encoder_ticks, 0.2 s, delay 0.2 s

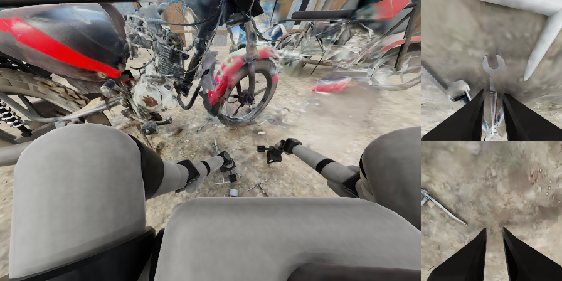R joints -17 41 -26 -80 -30 22 -67, 510 -320 95, 2 10 -99, 96 -27 -1, 23. L joints -20 -6 -49 -47 -100 -17 -54, 501 -34 15, 25 9 -96, -33 95 0, 24. Torso joints 31. Base. Camera 63 60 747, 70 0 -72, 0 -100 0
1849,2518,1753,1135,1709,2297,1290,23,1818,1979,1495,1512,906,1858,1436,24,31,0,0,2048

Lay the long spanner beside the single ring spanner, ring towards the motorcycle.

1849,2518,1753,1135,1709,2297,1290,24,1819,1969,1503,1528,893,1857,1444,23,31,0,0,2048
